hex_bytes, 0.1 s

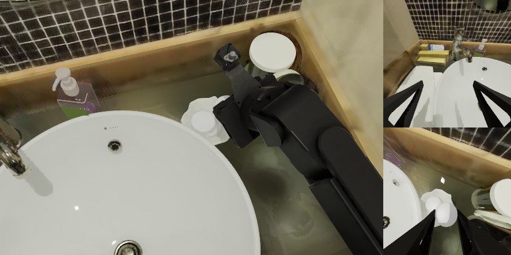R 63 541 308, -37 77 52, 78 -4 62, 43. L -282 462 27, -36 36 86, 93 0 38, 99. Camera 622, 0 89 45, 100 0 0

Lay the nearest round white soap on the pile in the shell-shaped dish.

7FB7FE80E80880980CADA80080080080080080001D
